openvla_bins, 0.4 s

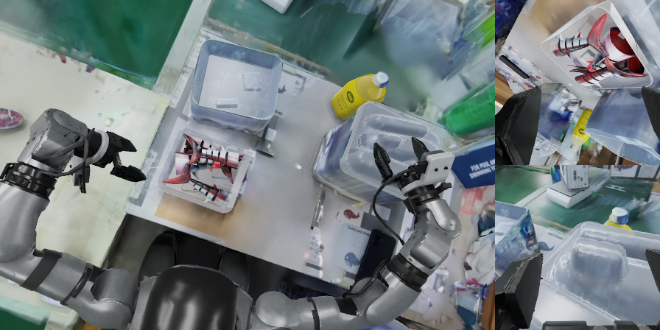R 307 -42 648, -22 -86 46, 97 -15 18, 80. L -233 -5 661, 49 31 81, -43 -72 54, 76. Camera 843, 16 -18 -97

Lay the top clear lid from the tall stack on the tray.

126 123 130 128 128 128 242 128 128 128 128 128 128 245
